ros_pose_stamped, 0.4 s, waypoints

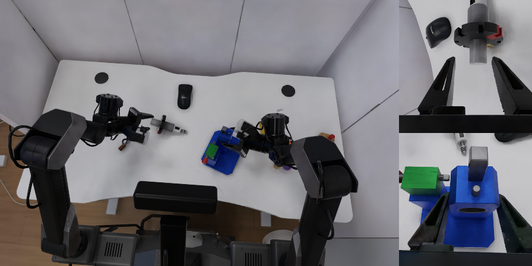R 374 -117 106, 30 79 -54, 94 -35 1, 55. L 410 174 86, 43 -59 -68, -68 28 -68, 45. Camera 40 -35 947, 37 2 -93, 9 -100 1
right_pose: {position: {x: 0.3738, y: -0.1170, z: 0.1064}, orientation: {x: -0.720, y: -0.500, z: -0.396, w: 0.271}}
right_gripper: {position: 0.0552}
left_pose: {position: {x: 0.4102, y: 0.1740, z: 0.0858}, orientation: {x: -0.449, y: 0.799, z: -0.398, w: 0.048}}
left_gripper: {position: 0.0448}

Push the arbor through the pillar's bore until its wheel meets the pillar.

right_gripper: {position: 0.0439}
left_pose: {position: {x: 0.4288, y: 0.1576, z: 0.0446}, orientation: {x: -0.449, y: 0.803, z: -0.388, w: 0.053}}
left_gripper: {position: 0.0444}
